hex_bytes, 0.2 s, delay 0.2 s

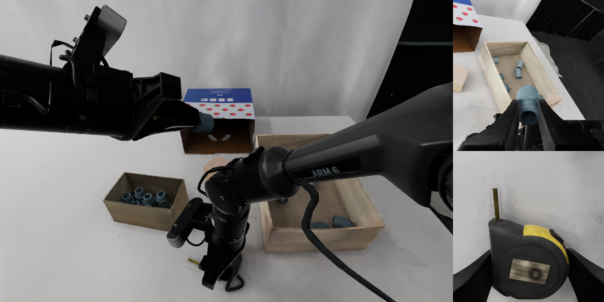R -10 460 226, -7 100 2, 38 1 92, 67. L -58 158 263, 69 48 54, 72 -54 -44, 18. Camera 482, -1 63 77, 100 1 0

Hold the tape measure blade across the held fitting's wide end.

7E17FD71480D832833BCC800800800800800800FFF
